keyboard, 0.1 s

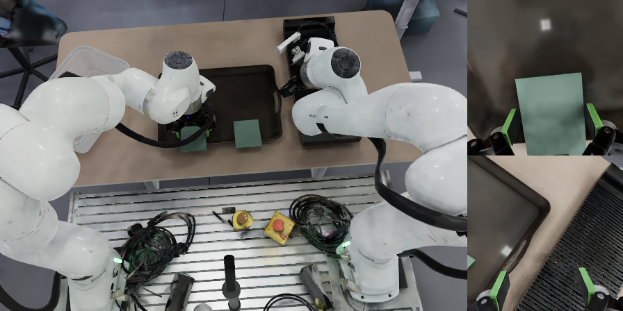R 163 1063 730, -22 86 47, 75 -16 64, 87. L -150 1172 602, 0 100 -9, 100 0 6, 87. Camera 1327, -2 91 41, 100 2 0

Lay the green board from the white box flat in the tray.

L> f1 x40
